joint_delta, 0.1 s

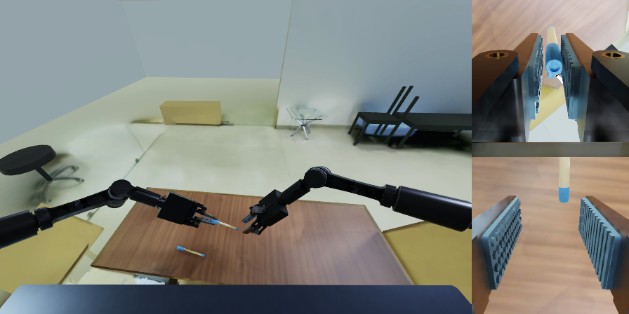R joints -20 52 -87 102 52 -51, 444 -39 177, 0 57 -82, 100 0 0, 38. L joints 25 32 -91 46 -48 132, 454 103 204, 2 -79 -61, 70 -42 57, 12. Torso joints 324. Base. Camera 106 -1 820, 78 1 -63, 0 -100 -1

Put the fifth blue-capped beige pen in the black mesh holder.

R513402437537519454505 L440439448597485401496 B500500500
